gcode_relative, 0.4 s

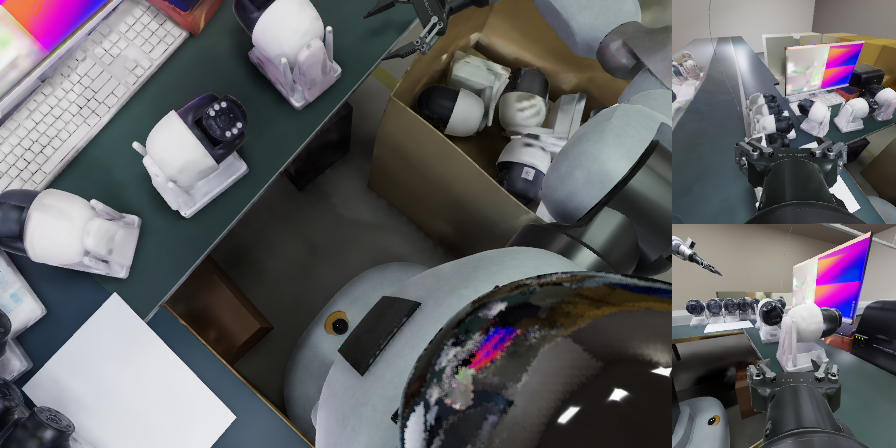R 387 -400 91, 45 86 -24, 88 -47 0, 81. L 299 462 353, 76 -31 -57, -38 -93 0, 102. Camera 113 25 1047, 12 -14 -98, -76 -65 0

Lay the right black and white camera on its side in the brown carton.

T1 G91 G1 X22.2 Y27.5 Z-6.5 A-0.3 B-0.7 C3.4 S80.1
